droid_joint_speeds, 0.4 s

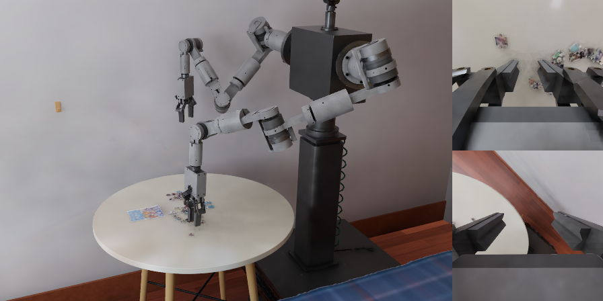R joints 141 -94 -38 -112 -52 138 -16, 395 -487 250, 0 -1 -100, -70 -71 1, 74. L joints 20 99 -1 -29 -78 67 -71, 533 97 30, 5 1 -100, 24 -97 0, 32. Camera 980 1678 908, -32 -88 -34, -94 34 0

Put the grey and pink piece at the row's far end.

[0.00, 0.00, 0.00, 0.00, 0.00, 0.00, 0.00, 0.00, 0.01, -0.34, -0.08, -0.21, 0.00, 0.01, 0.11, 0.56]
